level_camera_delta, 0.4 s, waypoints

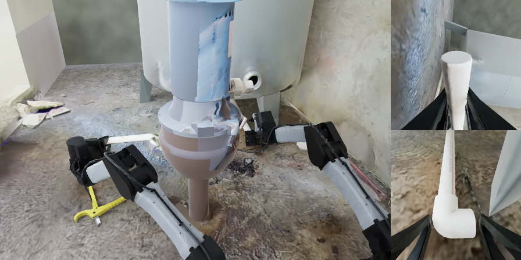R 272 725 1188, -8 56 83, 99 -2 11, 73. L -338 620 994, 26 2 96, -17 -98 7, 25. Camera 748, 0 50 87, 100 0 0

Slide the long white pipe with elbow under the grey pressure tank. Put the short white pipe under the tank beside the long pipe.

R431419452536475476508 L499498499500500501475
